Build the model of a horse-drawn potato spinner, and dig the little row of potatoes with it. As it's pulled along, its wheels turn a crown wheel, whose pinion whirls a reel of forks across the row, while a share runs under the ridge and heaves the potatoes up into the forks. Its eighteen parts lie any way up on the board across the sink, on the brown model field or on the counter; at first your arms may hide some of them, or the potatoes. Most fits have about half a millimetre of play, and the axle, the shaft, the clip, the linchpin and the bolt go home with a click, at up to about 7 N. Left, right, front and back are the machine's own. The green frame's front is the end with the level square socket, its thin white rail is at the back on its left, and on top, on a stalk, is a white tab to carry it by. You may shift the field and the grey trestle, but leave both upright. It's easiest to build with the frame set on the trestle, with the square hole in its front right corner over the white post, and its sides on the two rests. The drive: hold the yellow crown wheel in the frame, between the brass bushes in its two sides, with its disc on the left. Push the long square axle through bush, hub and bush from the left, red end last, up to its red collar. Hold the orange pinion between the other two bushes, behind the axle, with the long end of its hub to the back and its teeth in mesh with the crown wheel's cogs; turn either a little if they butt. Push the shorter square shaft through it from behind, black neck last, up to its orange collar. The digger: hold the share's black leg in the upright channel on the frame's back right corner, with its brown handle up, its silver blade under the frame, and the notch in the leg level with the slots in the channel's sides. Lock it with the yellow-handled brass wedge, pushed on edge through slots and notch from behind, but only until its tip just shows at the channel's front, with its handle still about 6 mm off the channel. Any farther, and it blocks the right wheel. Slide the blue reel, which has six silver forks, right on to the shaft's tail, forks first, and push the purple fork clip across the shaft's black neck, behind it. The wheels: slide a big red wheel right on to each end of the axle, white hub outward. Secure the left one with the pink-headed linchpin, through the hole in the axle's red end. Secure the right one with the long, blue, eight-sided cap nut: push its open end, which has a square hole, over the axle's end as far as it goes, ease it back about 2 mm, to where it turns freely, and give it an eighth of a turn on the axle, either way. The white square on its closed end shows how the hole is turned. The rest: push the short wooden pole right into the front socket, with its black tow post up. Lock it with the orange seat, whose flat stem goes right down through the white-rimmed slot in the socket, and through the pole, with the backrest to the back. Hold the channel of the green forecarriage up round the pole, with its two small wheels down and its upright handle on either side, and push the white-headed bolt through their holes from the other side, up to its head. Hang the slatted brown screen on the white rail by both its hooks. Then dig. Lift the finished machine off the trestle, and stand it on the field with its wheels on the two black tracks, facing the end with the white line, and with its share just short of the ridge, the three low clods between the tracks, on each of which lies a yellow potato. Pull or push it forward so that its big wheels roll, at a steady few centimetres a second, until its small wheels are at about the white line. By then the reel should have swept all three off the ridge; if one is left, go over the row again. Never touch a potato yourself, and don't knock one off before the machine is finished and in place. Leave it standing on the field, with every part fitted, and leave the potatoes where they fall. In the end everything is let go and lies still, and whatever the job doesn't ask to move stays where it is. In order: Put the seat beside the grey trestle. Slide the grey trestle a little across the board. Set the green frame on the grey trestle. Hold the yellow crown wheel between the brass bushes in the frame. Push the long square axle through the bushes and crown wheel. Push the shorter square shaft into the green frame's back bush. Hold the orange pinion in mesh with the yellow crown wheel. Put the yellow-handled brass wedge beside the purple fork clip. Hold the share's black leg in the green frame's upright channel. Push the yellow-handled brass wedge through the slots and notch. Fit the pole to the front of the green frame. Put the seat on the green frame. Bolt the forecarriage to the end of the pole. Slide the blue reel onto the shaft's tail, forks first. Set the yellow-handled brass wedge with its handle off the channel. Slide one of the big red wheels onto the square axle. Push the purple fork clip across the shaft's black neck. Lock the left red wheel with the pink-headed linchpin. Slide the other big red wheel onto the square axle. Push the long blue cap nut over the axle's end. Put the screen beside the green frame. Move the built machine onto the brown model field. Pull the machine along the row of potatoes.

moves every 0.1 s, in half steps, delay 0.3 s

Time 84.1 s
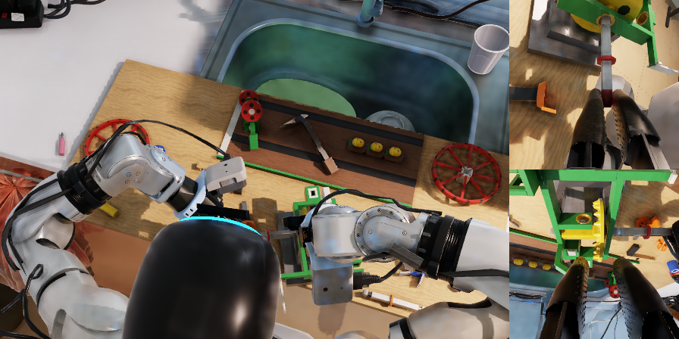C562 R521680323494591542401499487023e564626285 L499694322572562468510445417009e432665316

L515500504
L514500502
L514500502
L515498504
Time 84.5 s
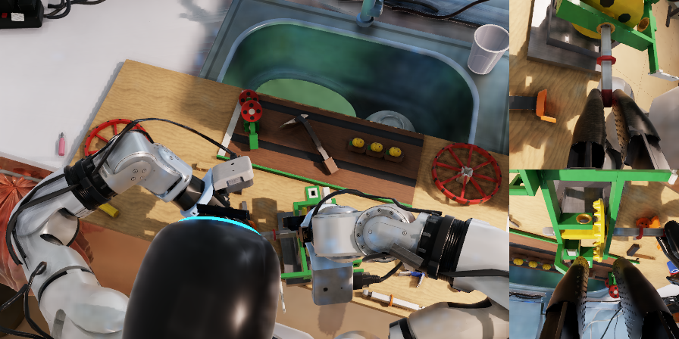C562 R521680323494591542401499487023e564626285 L501694323572562468510446417009e433664317

L513498504
L513498504
L515498504
L513500504
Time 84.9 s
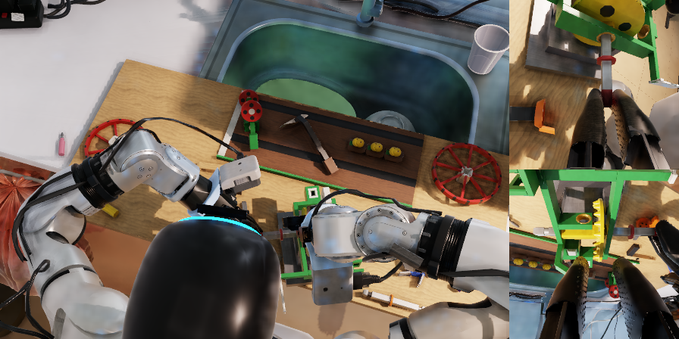C562 R521680323494591542401499487023e564626285 L504694323572561468510445417009e435665318

L513500504
L515498504
L513498504
L513498504504500499493
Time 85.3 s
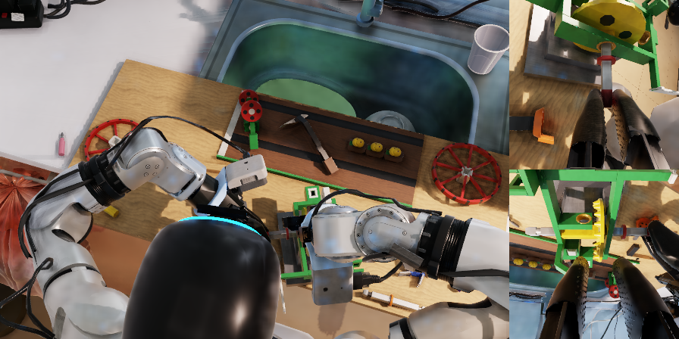C562 R521680323494591542401499487023e564626285 L506694323572561468510445417009e437665319

L515498504
L513498504
L507498503
L505498503
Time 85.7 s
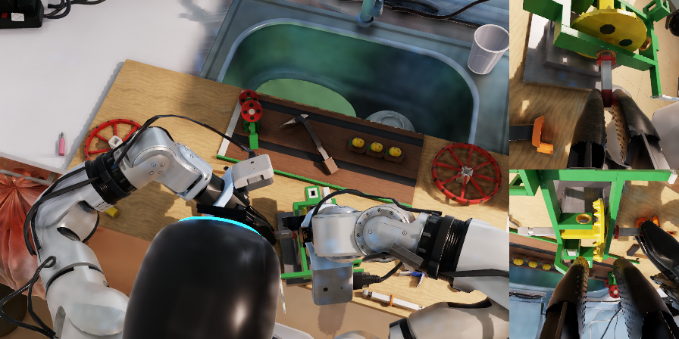C562 R521680323494591542401499487023e564626285 L509694323572562468510445417009e439665320

L505496503
L503496504
L504498501
L504498501
L502496502
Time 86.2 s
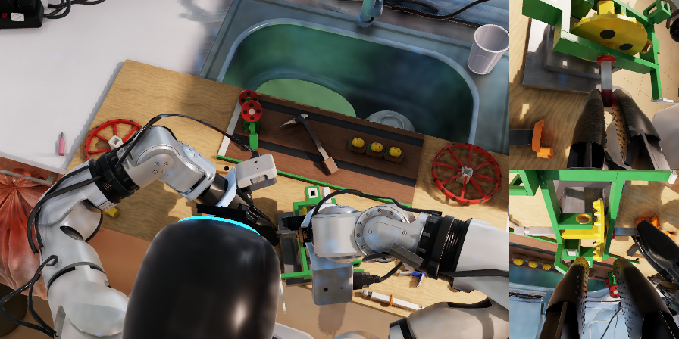C562 R521680323494591542401499487023e564626284 L509694323572562468510446417009e440665321

L500500500500500500493
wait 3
R512486500493506507500
R524472498488512514500
R547452490475526531500 L500500502500500500516
R560440484466534540500 L500500502500500500516
R565456479460546543527 L487490504500500502511
R561482476456552542527 L471484507
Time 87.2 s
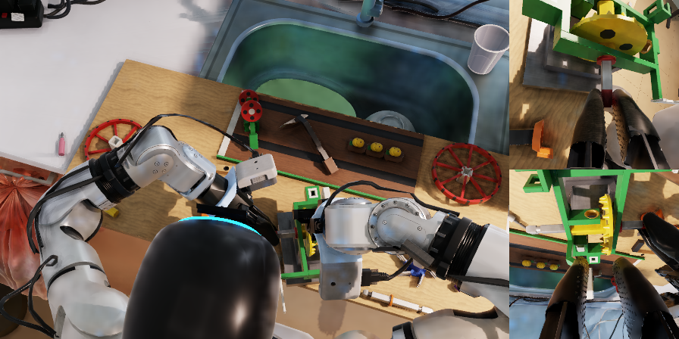C562 R525676323492592539400493494023e566626281 L509694324572562469510446417010e440665321

R556508473456560538514 L461474510
R554520473455564536500 L461472510
R550530474457566533500 L473484506
R546536474457568533500 L486494500
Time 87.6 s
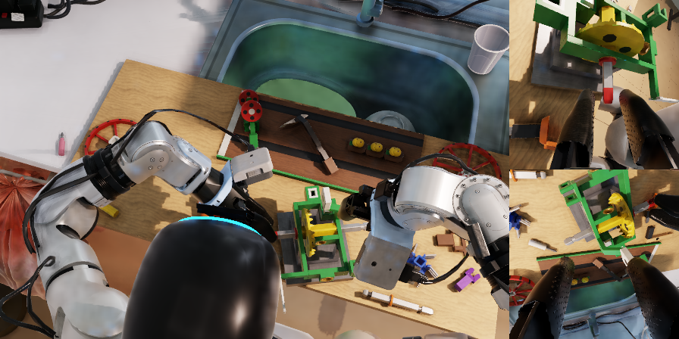C562 R538670320478595523408472528049e568629271 L507692325573562470511446416023e439663321

R536548474460568531500 L494500499e494486499
R526558473462570528500 L494500499e492486499
R518566473464572528500 L495502497
R514570471466572528500 L497504494
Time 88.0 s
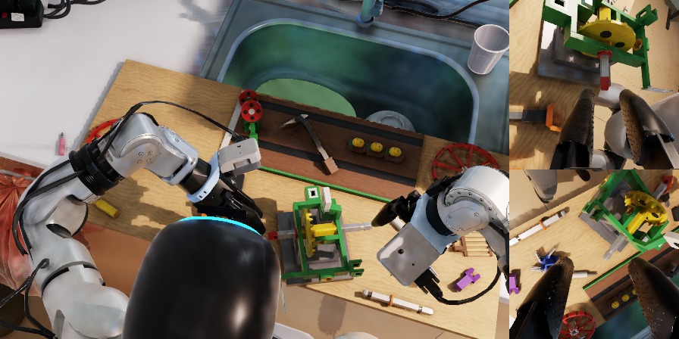C562 R547676314467594510435469569049e570632266 L504689327572562470510447416023e436661320

R514574471466572528500 L497502496
R514574471466572526500 L498502498
R514570471468570526500
R516566473469568523500
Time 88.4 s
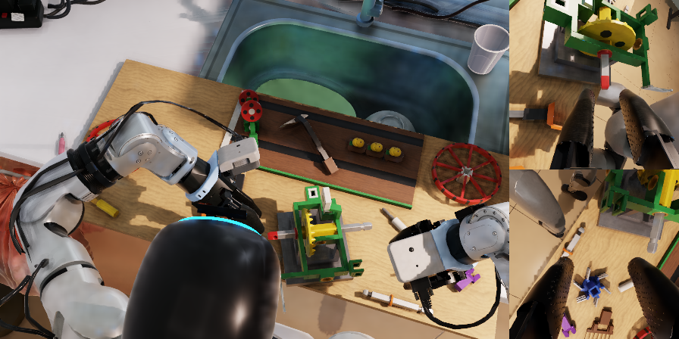C562 R551686310457590508471477593050e570634262 L504688327572562469510446416023e436659320

R510542484480544515500
R503520493489520508500
R498506498496506503500
R497504496
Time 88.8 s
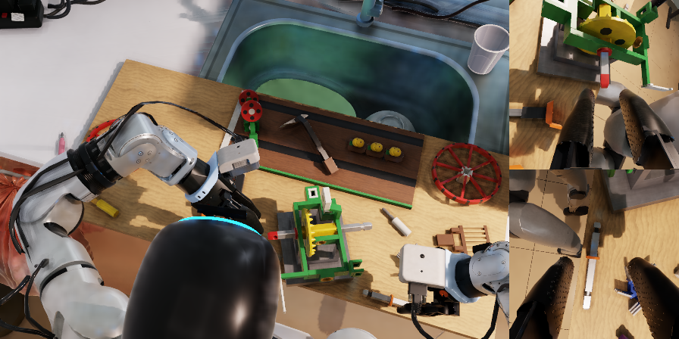C562 R554699304448584512518497598050e570635261 L503689326572562469511446417023e436659320

R495504497
R495502495
R497502496
hold
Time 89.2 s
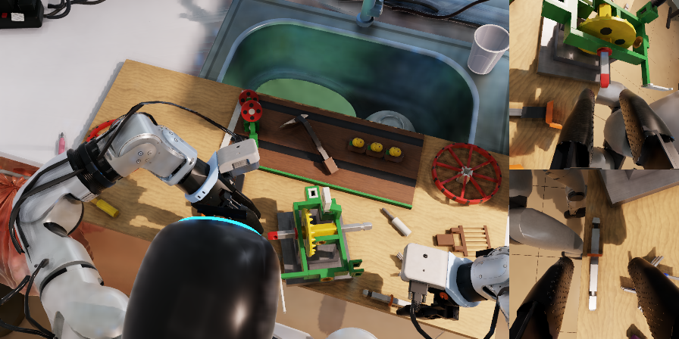C562 R554700304447584513523499597050e570635261 L503689326572562469511446417023e436659320

hold
hold
hold
R496506501500500502481
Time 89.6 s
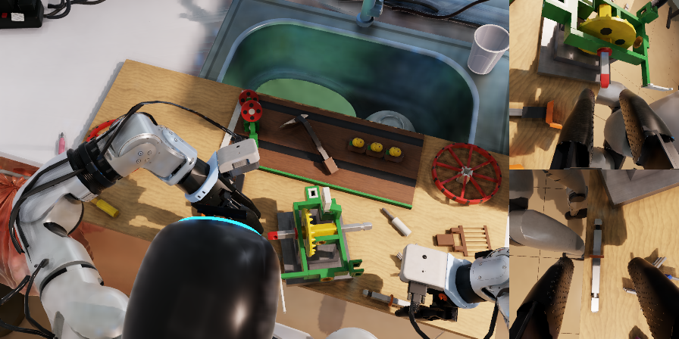C562 R554700303447584513524500597050e570635261 L503689326572562469511446417023e436659320

R494510501500502502481
R486518502501504504490
R480524503503506504500
R478526504
R482522503
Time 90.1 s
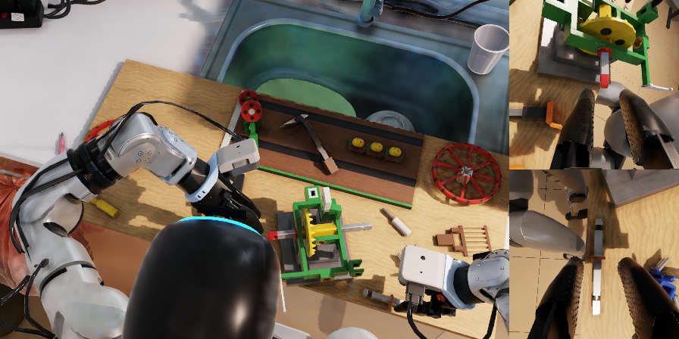C562 R553702303447583513525501597032e570635262 L503689326572562469511446417023e436659320

R484518503
R488512502
R490510500
R492512499
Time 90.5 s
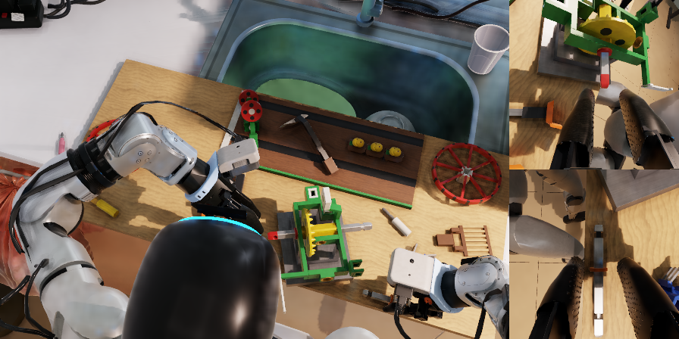C562 R550706304446583515527500596031e571636265 L503689326572562469511446417023e436659320

R492514499
R492514501
R494510501
R496506499500500500469
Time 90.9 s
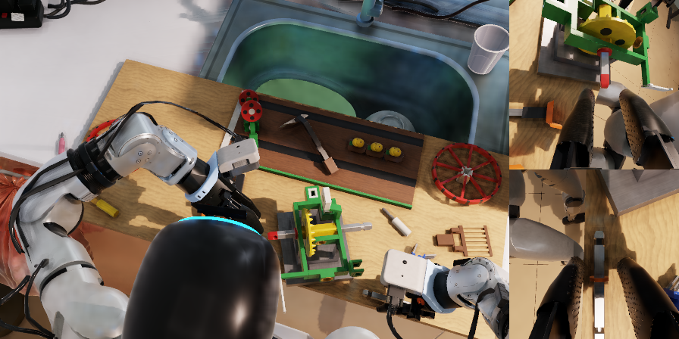C562 R548708305446582516527500596031e571636267 L503689326572562469511446417023e436659320

R498502498500500500469
R500500498500500500484
R502502498500500500492
R502502498500500500492
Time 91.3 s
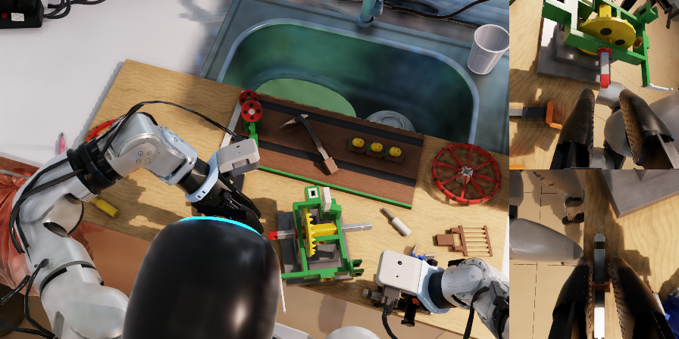C562 R547710305446582515527500596012e571637269 L503689326572562469511446417023e436659320

R500500498500500500492
hold
hold
hold
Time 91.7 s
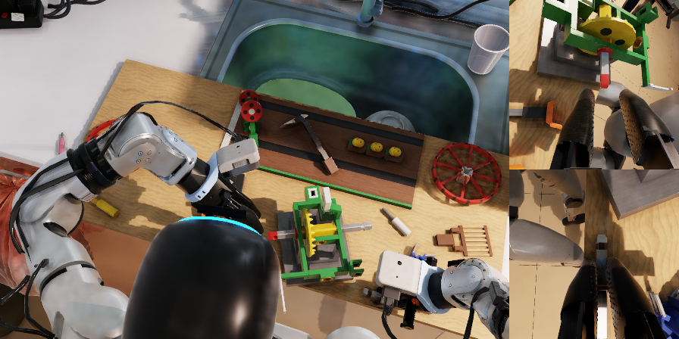C562 R547710305445582516527500596009e571637268 L503689326572562469511446417023e435659320

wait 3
R500490500 L499492506503492491500
R500478500 L498486512508484485500
R501452506 L500466522515468467500
R500432514504500499492 L503450530521458454500
R510418539513504494492 L504434536527450445518
R518414560518506489492 L506424539531446442518
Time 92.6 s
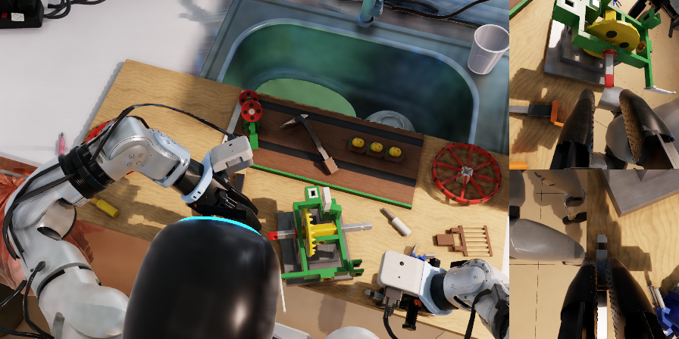C562 R548707304446583515528500596009e571636266 L502688328577559476515447416023e432660317

R528412587526508484492 L505418544533444440509
R537410601533512480492 L501416544535442440500e486562439
R544408610537514480492 L496416547535440442500e505578446
R545404612537514480492 L492416548537440443500
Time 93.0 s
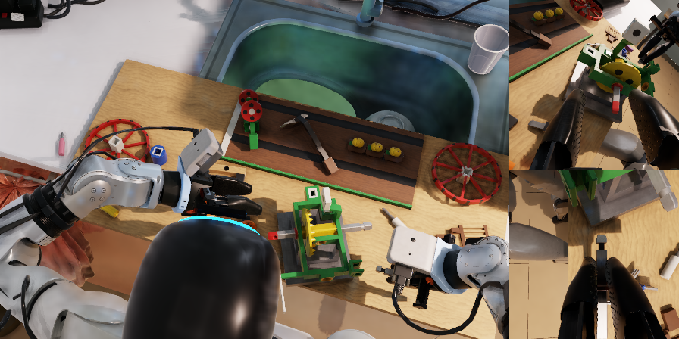C562 R551694311451584524531492595009e570635260 L502681335593535510527452417040e423666306

R545402614539516479492 L487424545536442449500
R547400616539516477492 L486436537531444452500
R534396610540518485492 L491462520520466472500
R521392604541518493492 L496486503511486490500
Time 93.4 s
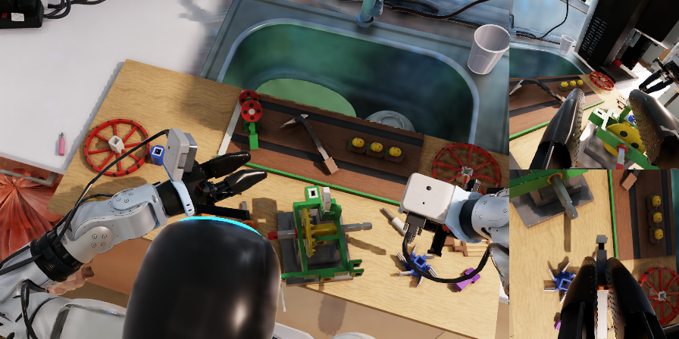C562 R558681329464583542536470589009e570633265 L502668343588496547540453421040e423679296

R486384585544520519492 L501500494
R451378573545520539492 L503502493
R423374559546520555492 L505504491
R405374552545520564492 L505504491
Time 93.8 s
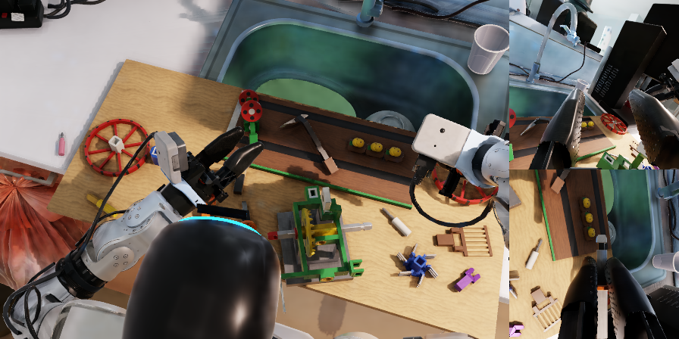C562 R564666347476576561542451577009e569630273 L500661348575477562548454425040e429687294

R396374547544518568492 L503502493
R396372545544518570492 L501500496
R398374543544518570492
R401376539542518570492
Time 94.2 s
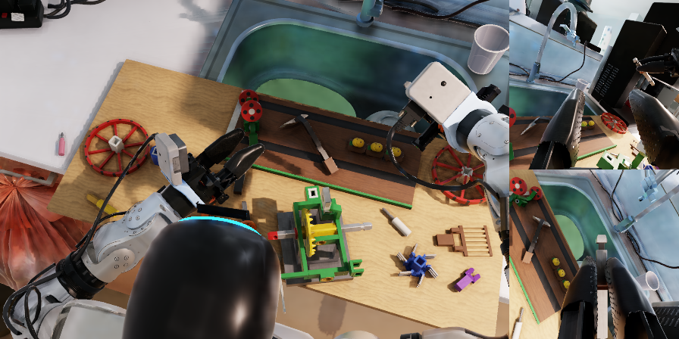C562 R552648357468549581568452556009e568628275 L500661348575477562548455425040e429687293

R409412525532518572492
R419448513519520576492
R429496497503518579492
R431506485497514582492
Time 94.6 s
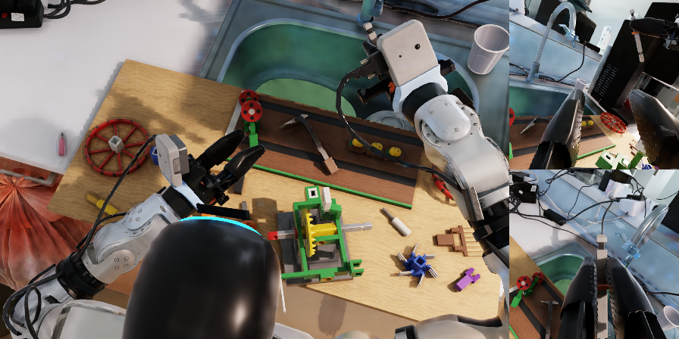C562 R535632366467517593589473537009e566629281 L500661347575477562548455425040e429687293

R435490474501514581492
R447486474503518579492
R456506479496518576492
R461524484492518572492
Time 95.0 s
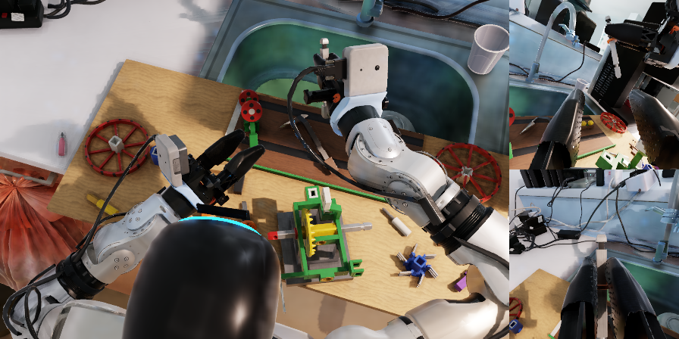C562 R523644367472515595596513526009e567642291 L500661347575477562548455425040e429687293

R482506491500512547492e467562520
R497488496506508521492e483532507
R508470501511506506492
R504470499509502503492
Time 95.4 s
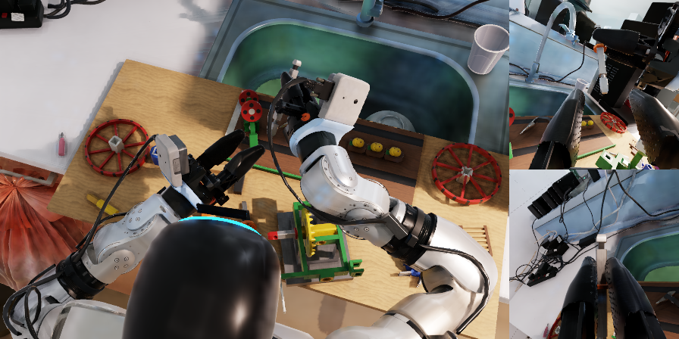C562 R512649364477511597582555513008e561658298 L500661347575477562548455425040e429687293

R502472500509500503492
R502474500509500503492
R502480500507500503492
R500486500
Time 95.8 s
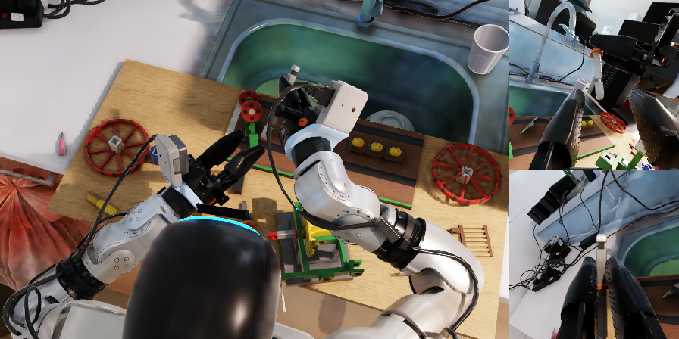C562 R511651363479510597578562510008e559663299 L500661347575477562548455425040e429687293

R500490500
R500494500
hold
hold
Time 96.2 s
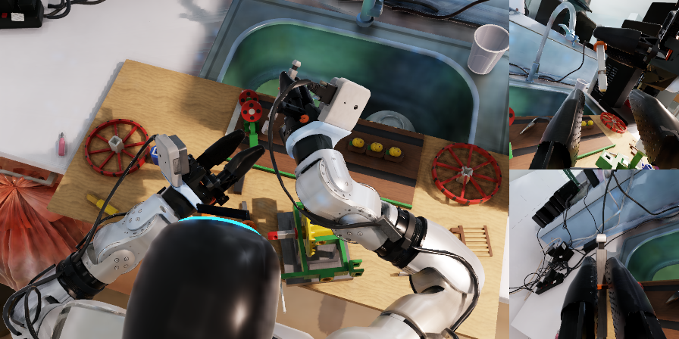C562 R512649363479508597577562512008e559663299 L500661347575477562548455425040e429687293

hold
hold
L505498505500500500489
L510498509500500500489
L517498517498498500494
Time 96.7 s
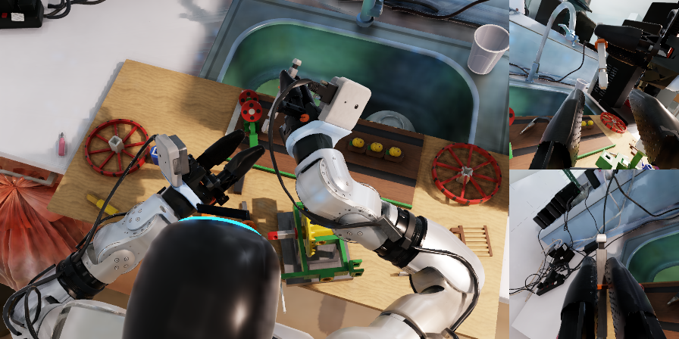C562 R512648363479507598577562512008e559662299 L500661347575477562548455425040e429687293

L522500523
L517502517
L515504516
L515502516
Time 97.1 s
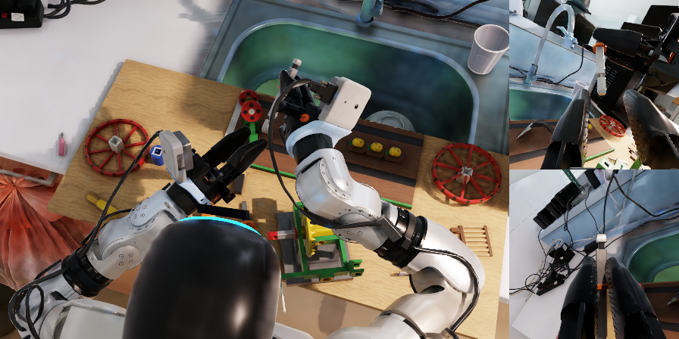C562 R512648363479507598577562512009e559662299 L502660348575476562547454425030e431688295

L517500516
L512502512
L512502512
L512500512
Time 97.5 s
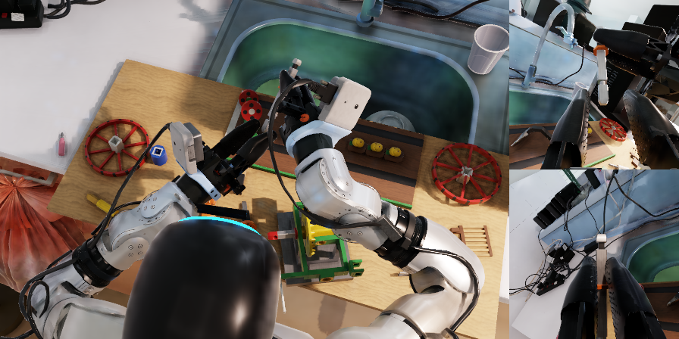C562 R512648363479507598577562512009e559662299 L505659351575476562548454425030e434688299

L512498514
L510500513
L505502507498498502470
L503502504498498500470
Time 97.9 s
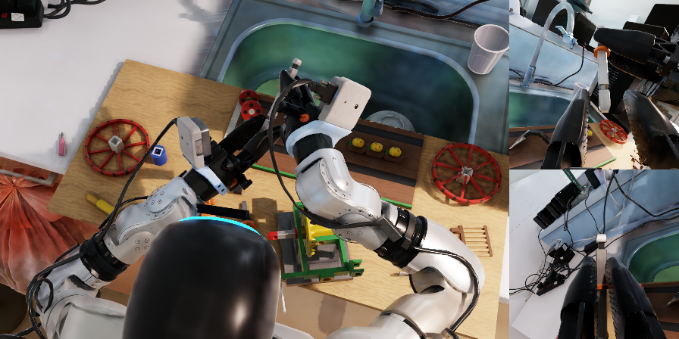C562 R512648363479507598577562512009e559662299 L507659353575476562548454425030e436688301

L502500502500500500486
L502500502500500500493
L502500502500500502493
L500500502500500502493
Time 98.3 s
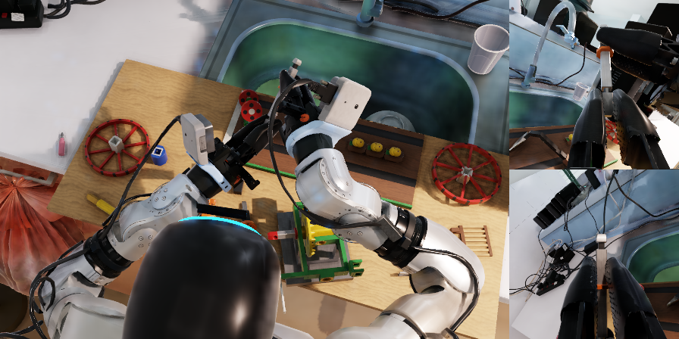C562 R512648363479507598577562512009e559662299 L508659354574477563548454426009e437688302

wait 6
R500502500500500498514
R500502498500500498512
R500502500500500500508
L498496500
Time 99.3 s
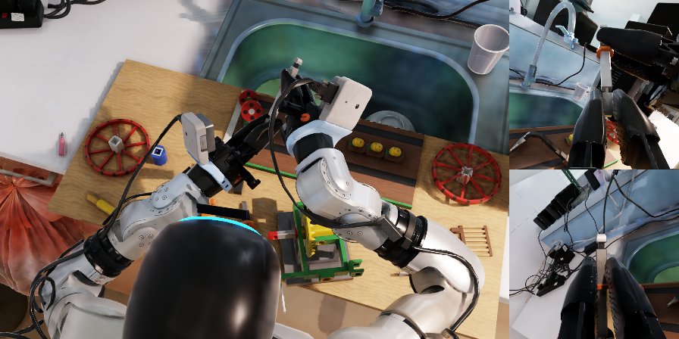C562 R512648364479507598577562512010e559662299 L508659354575477563549454426009e437688302

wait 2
R505502491
R507500481
R509498458
R513492445503498504500
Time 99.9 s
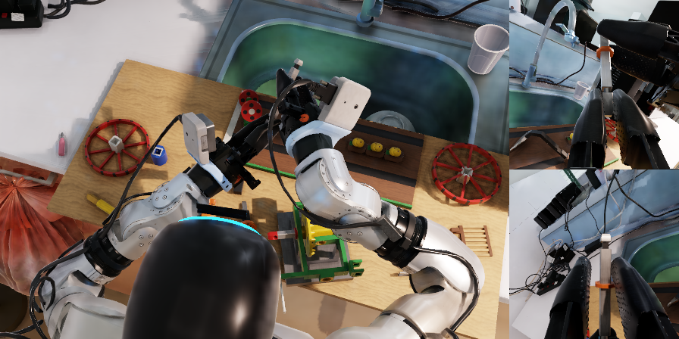C562 R512648363479507598577562512019e560662299 L508659354575478563549454426009e437688302

R513482445510486514500 L499502496503500508493
R510476452516476526500e526532439 L497506494505502517493
R502468465525462541500e519542432 L496518490511502541493
R498456476534452549500 L496526488516504558493
